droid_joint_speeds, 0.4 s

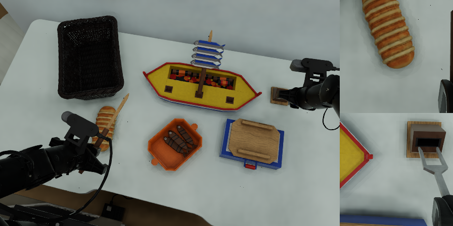R joints -2 127 -87 4 37 -9, 496 -292 133, 30 1 -96, 7 -100 1, 14. L joints -28 78 -21 29 14 -41, 226 209 161, 42 -11 -90, -25 -97 1, 14. Camera 116 -16 823, 36 8 -93, 23 -97 0

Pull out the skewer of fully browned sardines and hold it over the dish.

[-0.02, 0.04, -0.05, 0.00, 0.02, 0.00, 1.00, 0.00, 0.00, 0.00, 0.00, 0.00, 0.00, 1.00]
